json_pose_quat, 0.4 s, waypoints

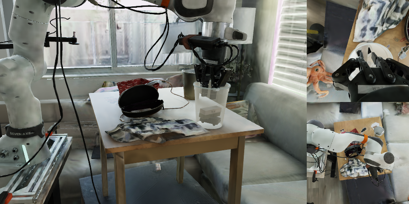R 632 -160 106, -7 -4 -100, -51 86 0, 32. Camera 389 -972 327, 8 95 -29, 100 -8 0
{"arm": {"position": [0.632, -0.160, 0.106], "rotation": [0.039, 0.263, -0.964, 0.012], "gripper": 0.032}}

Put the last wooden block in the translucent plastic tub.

{"arm": {"position": [0.606, -0.148, 0.172], "rotation": [0.024, 0.247, -0.969, -0.009]}}
